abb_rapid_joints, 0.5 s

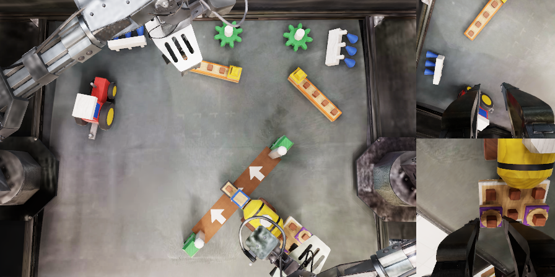R joints 31 3 21 0 67 75, -176 -174 105, 0 -1 -100, 74 -67 1, 26. L joints 30 24 -37 0 101 -2, 238 64 237, 1 -2 -100, -86 -50 0, 27. Camera -6 -8 861, 12 1 -99, 0 -100 -1
T_ROB_R: MoveAbsJ [31.1,3.0,20.8,0.1,66.8,74.6], vmax, fine, tool0;
T_ROB_R: g_MoveTo 26.5;
T_ROB_L: MoveAbsJ [30.1,24.5,-37.0,0.3,100.6,-1.7], vmax, fine, tool0;
T_ROB_L: g_MoveTo 26.5;

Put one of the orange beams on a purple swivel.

T_ROB_R: MoveAbsJ [25.0,-2.2,13.8,0.0,78.4,68.7], vmax, fine, tool0;
T_ROB_R: g_MoveTo 53.8;
T_ROB_L: g_MoveTo 27.5;
